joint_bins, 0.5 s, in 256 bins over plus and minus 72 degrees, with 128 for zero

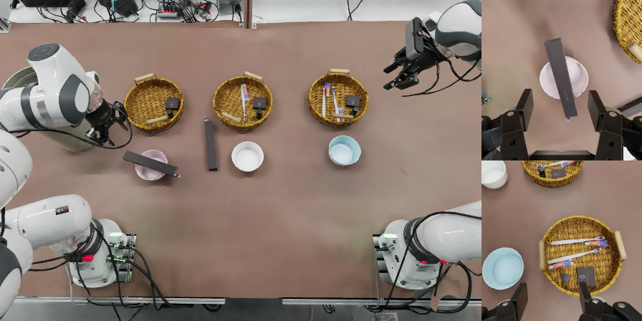R joints 17 -11 -17 -136 27 127 -96, 484 -439 272, 6 41 -91, 99 -16 0, 60. L joints 17 -37 -32 -159 -26 119 -53, 308 432 214, -10 -8 -99, 85 -52 -4, 60. Camera -93 26 1054, 35 1 -94, 0 -100 -1

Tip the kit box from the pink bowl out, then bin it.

128 128 128 128 128 128 128 176 125 141 104 122 114 151 108 175
